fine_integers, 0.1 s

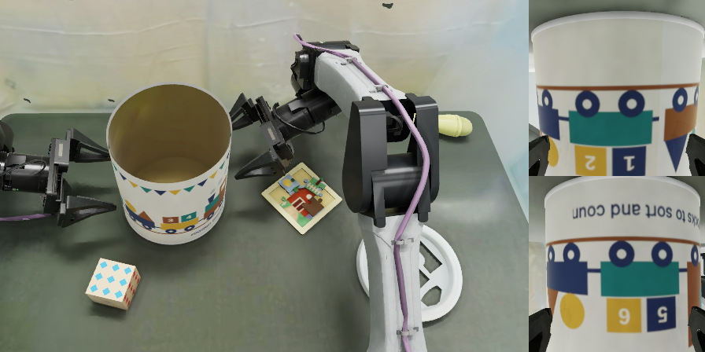R 405 -31 104, -28 86 -43, -95 -32 -2, 89. L 355 171 87, 11 -92 -37, 99 11 1, 89. Camera -3 -3 713, 50 -11 -86, -5 -99 10
40454,-3074,10376,-18137,12799,11305,8933,35458,17070,8736,13907,15413,-9273,8900

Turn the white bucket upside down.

40053,-2240,8298,-18412,12815,11577,8916,35542,16603,8529,13897,15385,-9361,8926
